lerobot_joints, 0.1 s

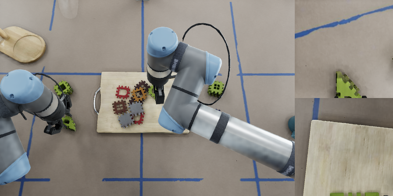R joints 34 -40 70 -82 113 148, 519 -61 32, 0 0 -100, -100 -10 0, 87. L joints -32 -109 -101 -101 -111 -139, 401 263 38, 0 0 -100, 95 -30 0, 40. Camera 195 -17 815, 35 -1 -94, -1 -100 1
{"right_j1.pos": 34.3, "right_j2.pos": -39.7, "right_j3.pos": 70.0, "right_j4.pos": -82.4, "right_j5.pos": 112.9, "right_j6.pos": 148.3, "right_grip.pos": 99, "left_j1.pos": -32.2, "left_j2.pos": -109.4, "left_j3.pos": -100.8, "left_j4.pos": -101.2, "left_j5.pos": -111.2, "left_j6.pos": -139.1, "left_grip.pos": 45}

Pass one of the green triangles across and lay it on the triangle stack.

{"right_j1.pos": 34.0, "right_j2.pos": -39.8, "right_j3.pos": 68.9, "right_j4.pos": -81.3, "right_j5.pos": 112.8, "right_j6.pos": 148.5, "right_grip.pos": 98, "left_j1.pos": -32.1, "left_j2.pos": -109.3, "left_j3.pos": -99.4, "left_j4.pos": -102.8, "left_j5.pos": -111.3, "left_j6.pos": -139.1, "left_grip.pos": 24}
